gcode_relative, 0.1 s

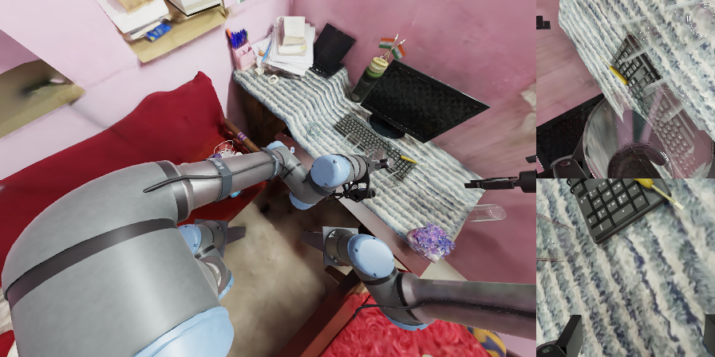R 278 -783 139, 15 48 -86, 30 -86 -42, 87. L 294 -337 246, 31 -75 -59, 11 64 -76, 73. Camera 69 13 754, 30 4 -95, 6 -100 -2

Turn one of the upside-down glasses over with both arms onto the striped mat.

T1 G91 G1 X-19.7 Y-27.3 Z-2.7 A-4.1 B-2.4 C-0.1 S87.1
T2 G91 G1 X0.0 Y0.0 Z0.0 A0.0 B0.0 C0.0 S32.6
